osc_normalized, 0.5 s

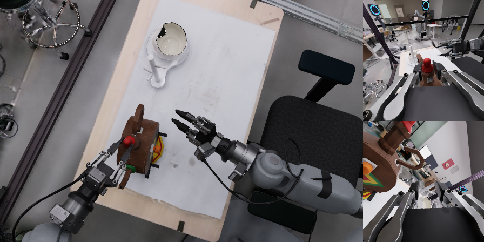R 480 -320 263, 99 8 -7, 10 -58 81, 39. L 534 -173 312, 9 -93 -35, -100 -9 -1, 26. Camera 399 -233 1037, 8 -11 -99, -78 -62 1

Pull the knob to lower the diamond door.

[-0.063, 0.116, -0.180, 0.511, 0.338, 0.009, 0.21, 0.000, 0.000, 0.000, 0.000, 0.000, 0.000, 0.49]
